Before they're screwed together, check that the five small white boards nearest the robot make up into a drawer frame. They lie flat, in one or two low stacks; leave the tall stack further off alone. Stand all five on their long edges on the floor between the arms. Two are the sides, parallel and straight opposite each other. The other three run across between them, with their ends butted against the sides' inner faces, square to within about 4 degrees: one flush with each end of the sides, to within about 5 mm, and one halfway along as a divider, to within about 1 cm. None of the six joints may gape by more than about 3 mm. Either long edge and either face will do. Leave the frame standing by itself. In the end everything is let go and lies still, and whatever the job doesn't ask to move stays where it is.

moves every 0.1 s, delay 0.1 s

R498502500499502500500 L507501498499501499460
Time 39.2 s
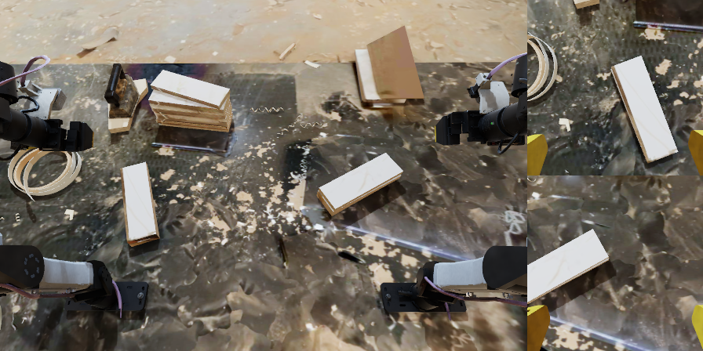C557 R607637363499588548600500502094 L386640362502589545600499497095

R497505501499503501500 L514502496498502498460
R494510502497507502500 L527503492496503496463
R490515503496509503500 L538505488494504494484
R489516503495511503500 L540506486493503493491
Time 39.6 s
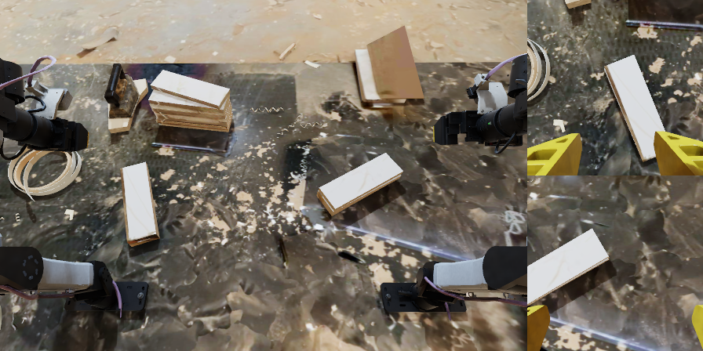C557 R606639363500589546600501498094 L392640362506590543600497492041

R490518503495513503500 L540506484492502492500
R490519504495515503500 L541506482492502492500
R490520504494516503500 L544507482491502492500
R494515503496513502500 L532505485493501493500
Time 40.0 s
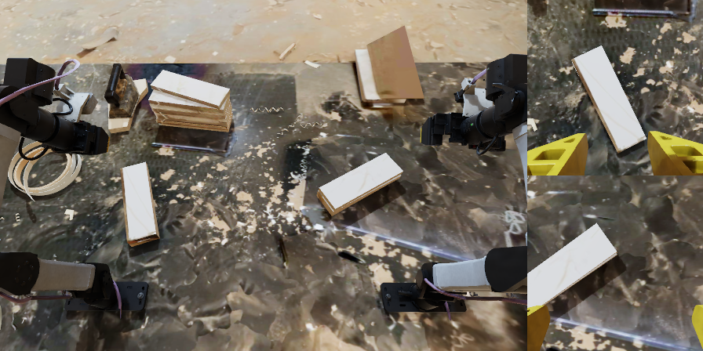C557 R601644364501591541599504488094 L406642359514592536599490486040

R494515503496513502500 L531505485493500493500
R493516503495514503500 L534506485492501492500
R489519503494514503500 L543508483491503491500
R492516503495512502500 L533507487492502493500
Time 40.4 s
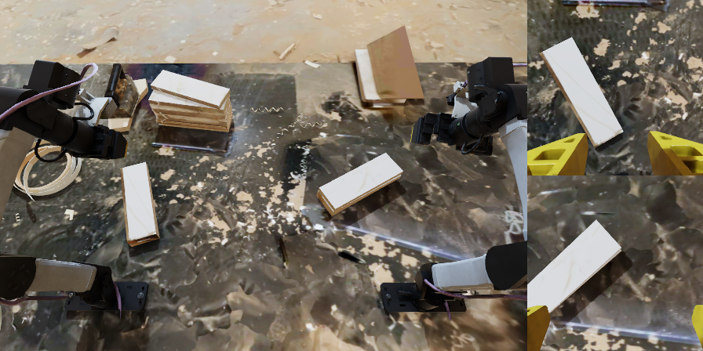C557 R598648365503593537597506477094 L417643355521593531597484483040

R493517501495512502500 L532508488491501493500
R492517502495514502500 L535508488491501493500
R490520502494515502500 L544508485490503492500
R492517501495512502500 L534506489492502493500
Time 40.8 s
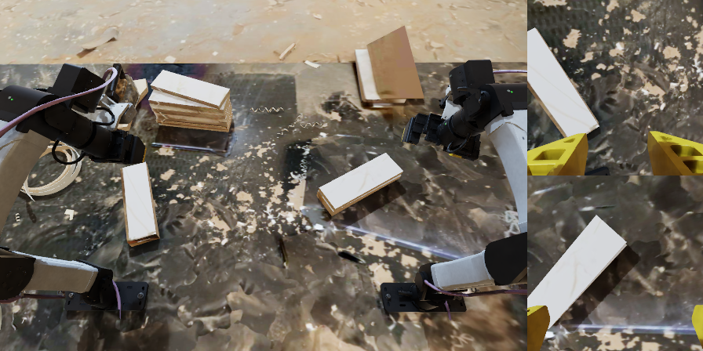C557 R596652366504594533595507468094 L426644353527593525596478481040

R493517501495512502500 L533506491493501493500
R493517501495513502500 L537506491493501492500
R489520502494514502500 L545506489492503492500
R492517500494511501500 L535506491493502493500
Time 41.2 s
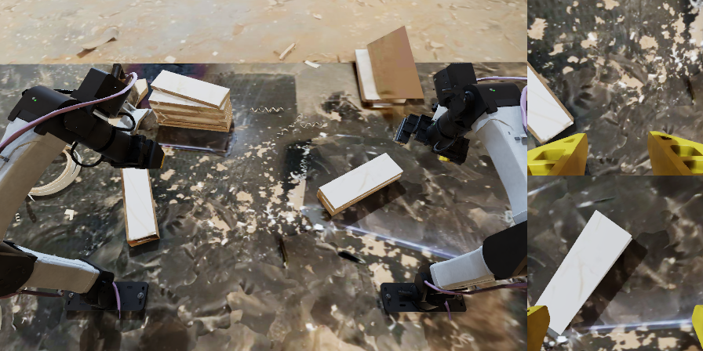C557 R592656367504596528590509458094 L437645349533593518593471478040

R492517500494512501500 L535506493493501493500
R492518500495513501500 L538504492493502492500
R489522500494514501500 L546505488492504491500
R492518499494512501500 L536504492493503493500
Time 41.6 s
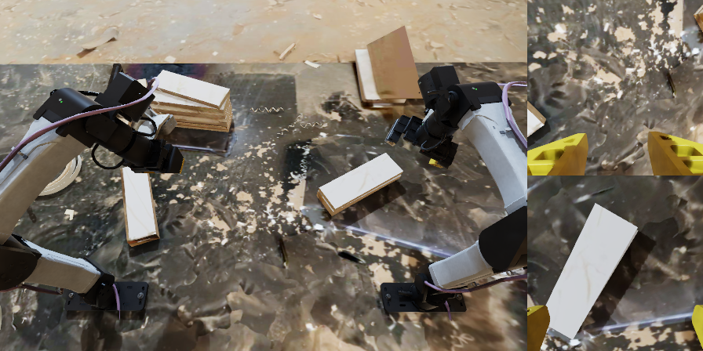C557 R588662368504597523585509447094 L450648346539591510590464476040

R491518500494512501500 L536502492494502492500
R490520500494513501500 L539500492494502492500
R486523500493514501500 L547501488493504490500
R490520499494511501500 L538500492494503492500
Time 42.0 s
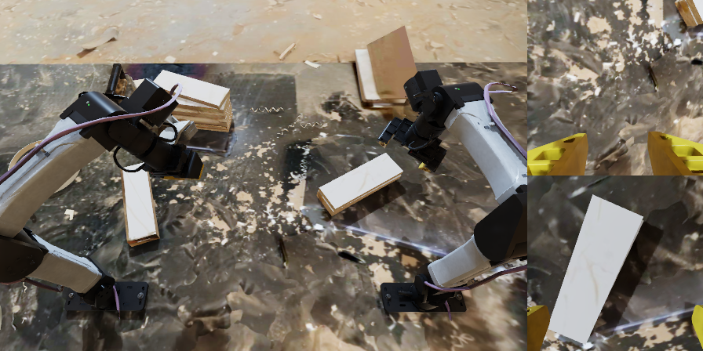C557 R585667369504598518578508438094 L460650343544590502587458475040

R490521499494512501500 L538498493494503491500
R488522499494513502500 L541497492494503491500
R484526499493514502500 L549497489494504489500
R487522498493510502500 L539497492495503491500
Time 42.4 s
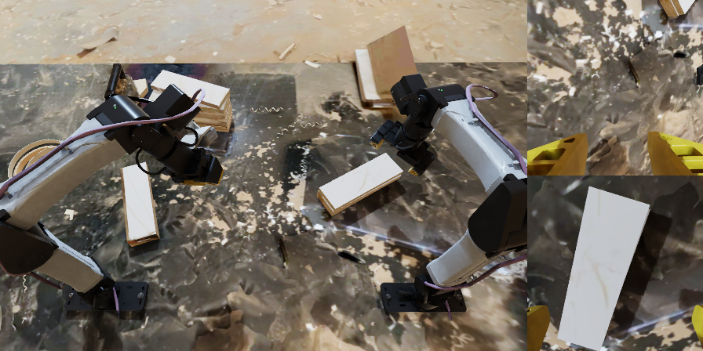C557 R581673371504599514571506430094 L472652341549587495584451474040

R486523497493511502500 L538497492494503491500
R484524498493512503500 L541496492494503490500
R481528498492513503500 L549496489493505490500
R485524496492511502500 L539497490494504491500
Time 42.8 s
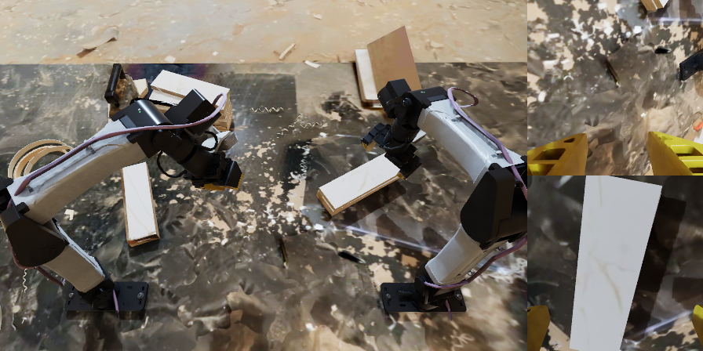C557 R577678373503599510564506424094 L481653339553584490580446475040

R487521496493510502500 L536496492495504492500
R488518495494509502500 L531495493495503492500
R488518495494509502500 L532495492495503492500
R489518494493507501500 L530496492495503493500
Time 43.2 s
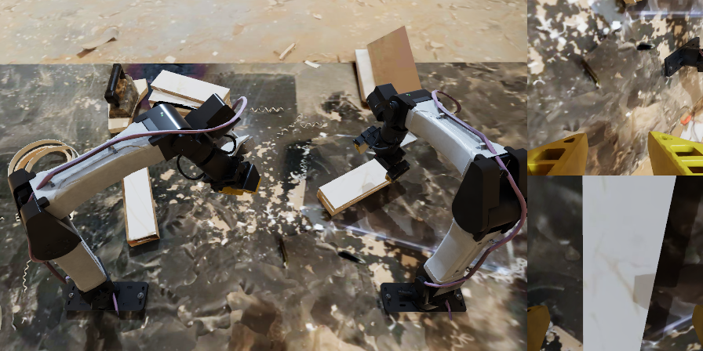C557 R573683374501600507557505418094 L490654337557580484576441474040

R491517494493506501500 L526496493496503494500
R493514493494505501500 L522494495497503494500
R495510493495504500500 L516494496498502495500
R496508492495503500500 L514495496497502495500
